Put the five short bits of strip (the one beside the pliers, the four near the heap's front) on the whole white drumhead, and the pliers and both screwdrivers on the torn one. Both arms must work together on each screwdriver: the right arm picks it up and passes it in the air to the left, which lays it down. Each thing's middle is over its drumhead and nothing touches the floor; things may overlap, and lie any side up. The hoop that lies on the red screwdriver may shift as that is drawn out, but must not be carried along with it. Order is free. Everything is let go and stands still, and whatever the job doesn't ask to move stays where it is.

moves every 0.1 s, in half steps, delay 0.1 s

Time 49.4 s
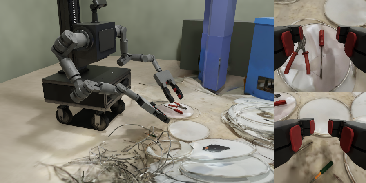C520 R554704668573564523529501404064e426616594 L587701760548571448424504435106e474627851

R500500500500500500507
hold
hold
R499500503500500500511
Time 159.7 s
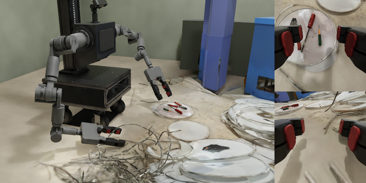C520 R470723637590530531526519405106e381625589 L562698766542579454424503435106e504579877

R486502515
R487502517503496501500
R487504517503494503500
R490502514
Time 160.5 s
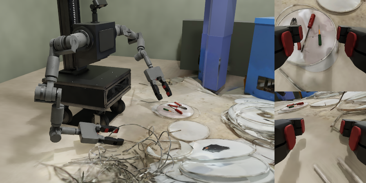C520 R466723641589530535531518407106e381625588 L562698766542579454424503435106e504579877

R491504510503496503500
R493504509
R493502509
R493502509
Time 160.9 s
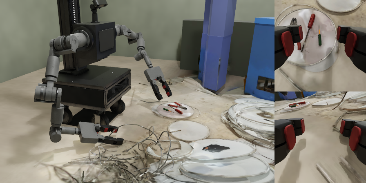C520 R466723642588530537532519407106e381625588 L562698766542579454424503435106e504579877

R493504509
R494504506503498501500
R494504506
R494504506
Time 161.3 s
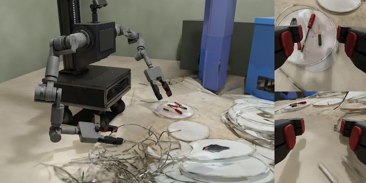C520 R465724643588530538534518407106e381625588 L562698766542579454424503435106e504579877

R494502508
R494502508503498503500
R492504507
R494504506
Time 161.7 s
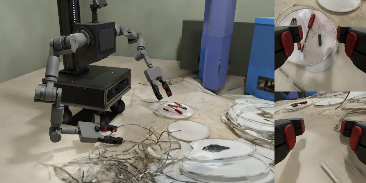C520 R464723644587530539534518408106e381625588 L562698766542579454424503435106e504579877

R494502506
R494502506
R494504506503498503500
R494504506
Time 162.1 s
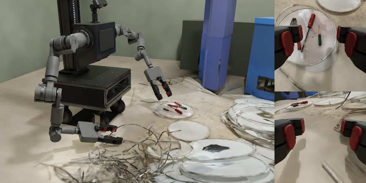C520 R464723645587530539535518408106e381625588 L562698766542579454424503435106e504579877

R496504506
R495504504
R497502503
R497502503
R500500500500500500500
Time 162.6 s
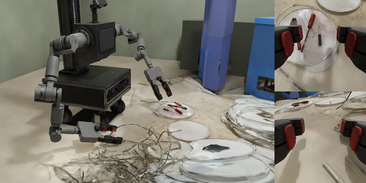C520 R464723645587530540535518408106e382625588 L562698766542579454424503435106e504579877

hold
R498500501
R498498501
R497498499
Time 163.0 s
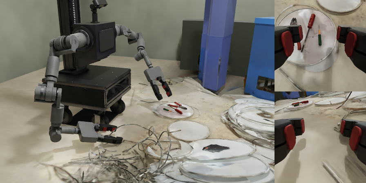C520 R463723645587531540535519408106e382625587 L562698766542579454424503435106e504579877

hold
hold
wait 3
R503492501
R503486503501500497500
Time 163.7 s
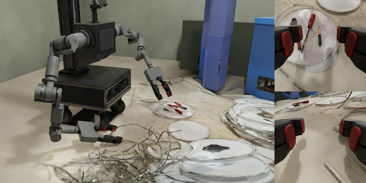C520 R463723647586531541536521409106e382625587 L562698766542579454424503435106e504579877

R512496487492496490500e502508512
R523504470485490486500
R523510470483490489500
R520512474485492488500
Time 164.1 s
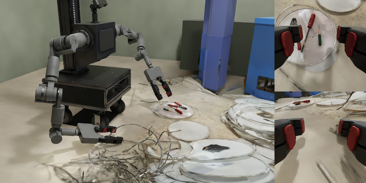C520 R467725640586529542542509410106e382627591 L562698766542579454424503435106e504579877

R517514477488494490500
R515514482489494493500
R507508491494498496500
Re495506515
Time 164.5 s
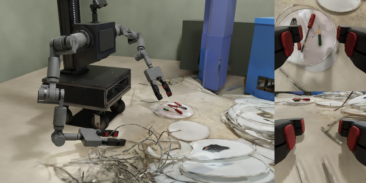C520 R469727636586528543544501410106e382629597 L562698766542579454424503435106e504579877

hold
hold
hold
hold
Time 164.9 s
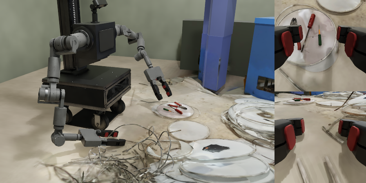C520 R468727638586527543545502411106e382630599 L562698766542579454424503435106e504579877

hold
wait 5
R497502499
R497502497
R497502499e504496488
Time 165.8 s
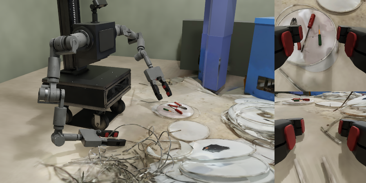C520 R468727637586527543544501410106e382630598 L562698766542579454424503435106e504579877

R498504501499500503500e507494485
R501504496e502494487
hold
R498504501
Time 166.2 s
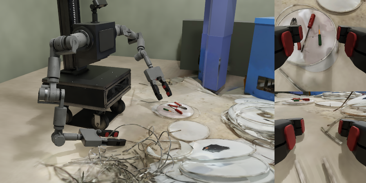C520 R469727638586528543544501410106e382630597 L562698766542579454424503435106e504579877

hold
R500502500
R500504500
R498504501
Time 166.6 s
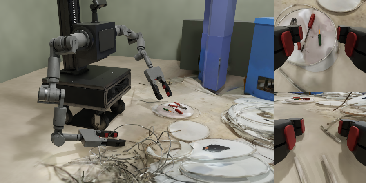C520 R468728637586528543545500410106e382630598 L562698766542579454424503435106e504579877

R500500500
R500500500
R497500499
hold
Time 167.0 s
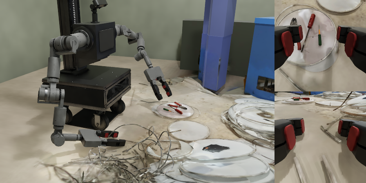C520 R468728637586528543544501410106e381630599 L562698766542579454424503435106e504579877

hold
hold
hold
R500502500500500500460
R500502500498500501460
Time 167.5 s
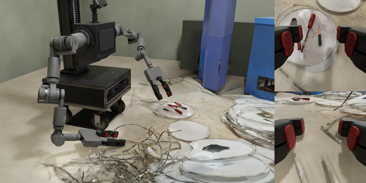C520 R468728637586528543544501410063e381630599 L562698766542579454424503435106e504579877

R498504501498500501460
R499506498500500500460e497504510
R498506501500500500478
R498504501499500503482
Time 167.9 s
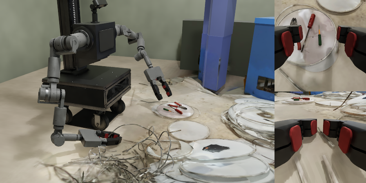C520 R468728637586527543544501410003e382630599 L562698766542579454424503435106e504579877

R499506498e499496492
R499506496e489502510
R492510501
R496506499
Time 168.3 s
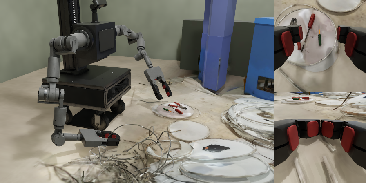C520 R469728637586528543544501410002e381630599 L562698766542579454424503435106e504579877

R497506499
R497508499e508498493
R497508499e510496486
R501504496498500501499e502494487
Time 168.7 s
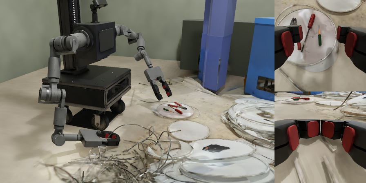C520 R469728637586528543544501410002e382631601 L562698766542579454424503435106e504579877

R499504498e495492485
R497506499e493494492
R498502501e494494489
R500496500e496492484
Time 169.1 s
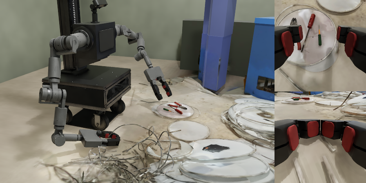C520 R469728637586528542544501410002e382631599 L562698766542579454424503435106e504579877

R500492500500498500499
R499488503501498497499
R503482501
R503478503501500496499e510492480
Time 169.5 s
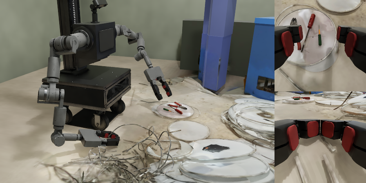C520 R467727639585528544545502411002e382629596 L562698766542579454424503435106e504579877

R504478499502500495500e506498494
R508478497
R504488501
R503498497e493502505
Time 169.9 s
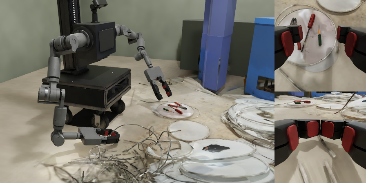C520 R468723639586526544545502411002e384628593 L562698766542579454424503435106e504579877

Re491504512
hold
hold
hold
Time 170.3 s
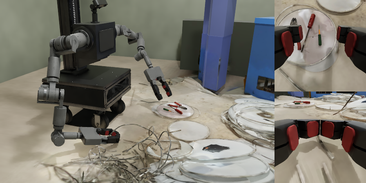C520 R469723638586526544545501411002e383628593 L562698766542579454424503435106e504579877

hold
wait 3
R499502496499500498540e494506513
R498504494499500498540e492508518
R497504492500502500540
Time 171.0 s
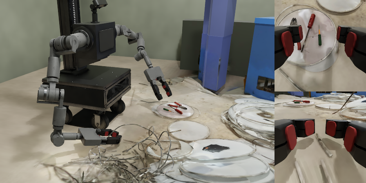C520 R469724636587526543544500410047e382629595 L562698766542579454424503435106e504579877

R499504492500502500540
R499506492500500500540
R499504492500500500530
R497508497501500502524
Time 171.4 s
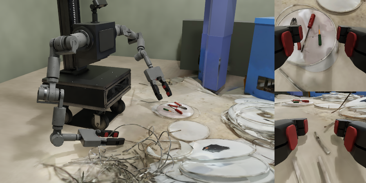C520 R468725634587526543544501410105e380630599 L562698766542579454424503435106e504579877

R497512499499500503505
R497510499
R497510499499500503500
R498508501e502496493
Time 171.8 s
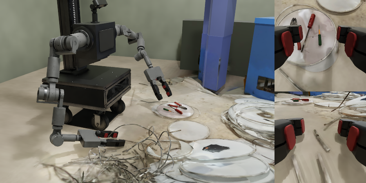C520 R468727634586527542544501410106e380631600 L562698766542579454424503435106e504579877

R497506499
R499506498498500501460
R500504500499500503460e503496490
R500502500501500502460e502496489
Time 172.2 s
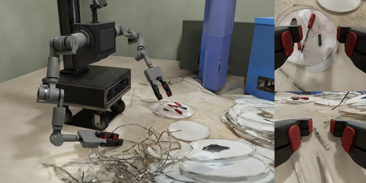C520 R467728635586528542544500410070e380631600 L562698766542579454424503435106e504579877

R498506501500500500460e498502505
R495506504498500501474
R498504501501500502476e502498493
R499506498
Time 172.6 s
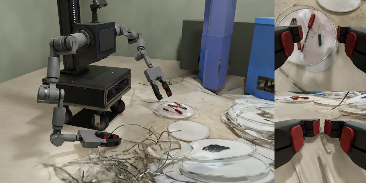C520 R467729635586529542544501410003e380631600 L562698766542579454424503435106e504579877

R496506499
R497504499e504498492
R498504501498500501499e508496487
R499504498e502494489
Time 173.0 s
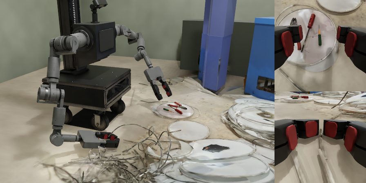C520 R467729634586529542544500410002e380631601 L562698766542579454424503435106e504579877

R500504500
R496506501
R498506501
R498504501e502496489
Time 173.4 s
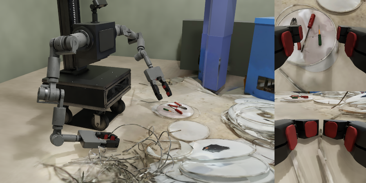C520 R468729634586529542544500410002e380631601 L562698766542579454424503435106e504579877

Re507494483
R497504499e500492487
Re494492489
Re494492489
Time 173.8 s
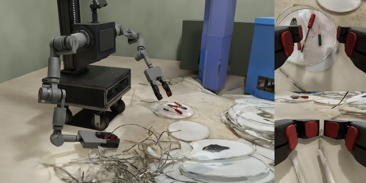C520 R468729634586529542544500410002e381631601 L562698766542579454424503435106e504579877

Re494492489
Re494492489
Re494492489
R505500502e528488466
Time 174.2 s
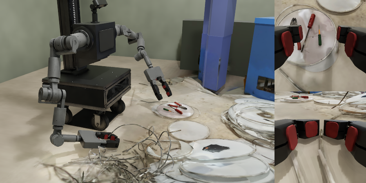C520 R468729634586529542544500410002e382631600 L562698766542579454424503435106e504579877

R508496506e538484457
R515496505e526484465
R519498510e519488476
R517496513e517490481
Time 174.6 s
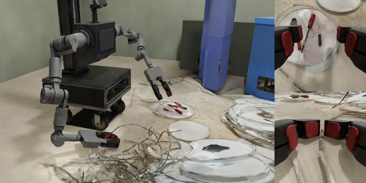C520 R469730636586530542544500410002e387630596 L562698766542579454424503435106e504579877

R514492514e514492486
R510484516501500497500
R507478514502500495500
R509476518504500494500
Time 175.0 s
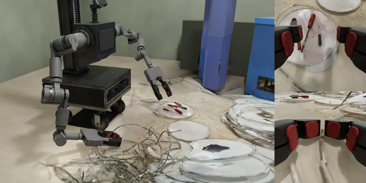C520 R472727639586528542544500410002e389629594 L562698766542579454424503435106e504579877

R509474524504500494500
R505486513
R501496504
hold
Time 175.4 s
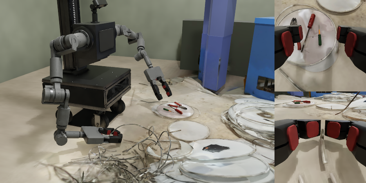C520 R472724642587526543544501410002e390629594 L562698766542579454424503435106e504579877

hold
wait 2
R529498517501504497500
R560498536501510496500
R583496549501510497500
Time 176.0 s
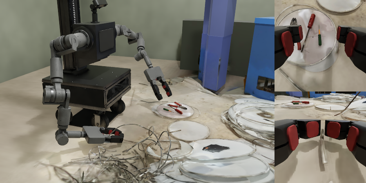C520 R479723645589524539541500409002e392629596 L562698766542579454424503435106e504579877

R592498554502506499500
R597496552
R597498552
R599498550500498500500
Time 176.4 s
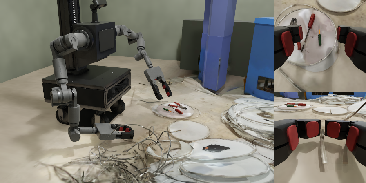C520 R501723658590524538539501408002e403630603 L562698766542579454424503435106e504579877

R597500550
R599496545501496502500
R599492545499496504500
R601486538494496508500
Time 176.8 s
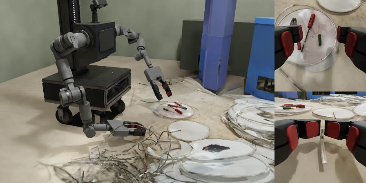C520 R520723666588525539540501409002e415627606 L562698766542579454424503435106e504579877

R601484534492498513500
R607476521490502520500
R608472510489504527500
R608474510489504527500
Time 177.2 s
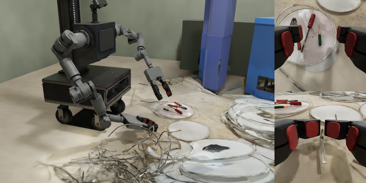C520 R546718672583543536539500408002e433615602 L562698766542579454424503435106e504579877

R603486508489504527500
R601496509493504522500
R596504514495502517500
R584510515494502513500
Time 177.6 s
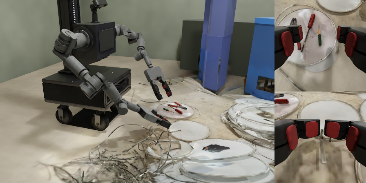C520 R565717672577556531536501407002e445605606 L562698766542579454424503435106e504579877

R567516514495500510500
R544524516496498508500
R538534510495498504500e513500650
R530522506e501508616
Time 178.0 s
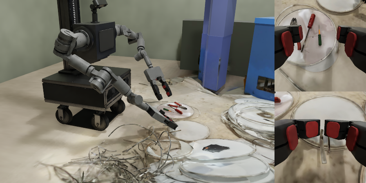C520 R573724674573562529535502406002e451602623 L562698766542579454424503435106e504579877

R527498511e497508573
R516488515e496502531
R502498506
hold
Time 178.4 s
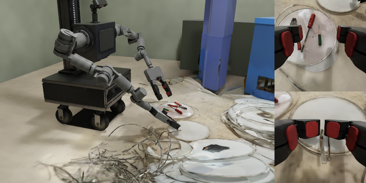C520 R577722676574561529536501407002e451603634 L562698766542579454424503435106e504579877

hold
hold
hold
R500502500
R500506500
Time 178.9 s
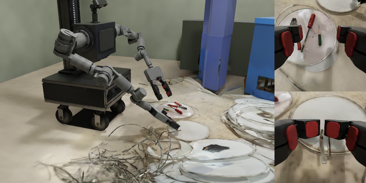C520 R576723676574561529536501407002e451603634 L562698766542579454424503435106e504579877

R501506502498500501530
R499504503498498501530
R501496502500500500527
R500492500500500500495
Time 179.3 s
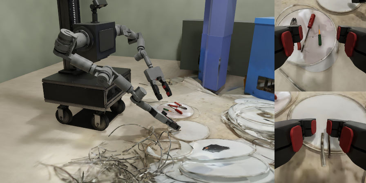C520 R576723676573562529537500407035e450604632 L562698766542579454424503435106e504579877

R477484489503500497500
R456476478504500494500
R439474467506502492476e433546324
R429472455506502487487e413556334
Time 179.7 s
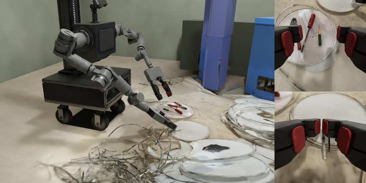C520 R569725675573561530538500408010e447605619 L562698766542579454424503435106e504579877

R423474440507502483500e405554353
R425480427506502481500e411544383
R440504441505504490500
R449516465502500495500
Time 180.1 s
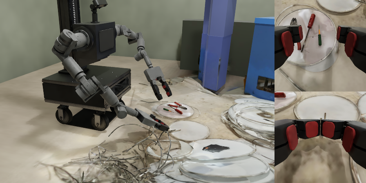C520 R554722664579552532537500407002e435612599 L562698766542579454424503435106e504579877

R473508490
R492504501
R497504499
hold
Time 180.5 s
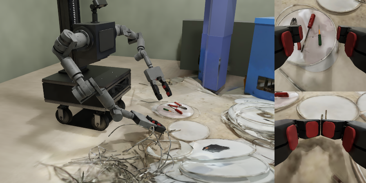C520 R551723664579551534539501408002e432613596 L562698766542579454424503435106e504579877

hold
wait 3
R494504500498510507500
R487508500495520515500
R482520496496524518500
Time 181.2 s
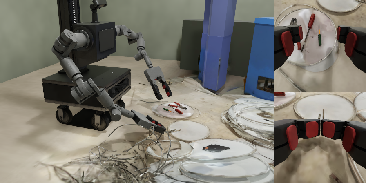C520 R550723663579555526532499405002e430615597 L562698766542579454424503435106e504579877

R482526498498524518500
R496530499500514511500
R508534504
R523518511
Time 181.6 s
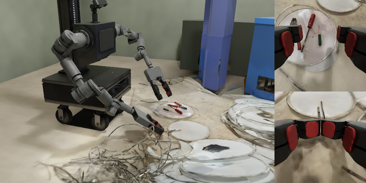C520 R550728664577561518522501402002e430617602 L562698766542579454424503435106e504579877

R529506515
R531500516
R533500516
R531500515
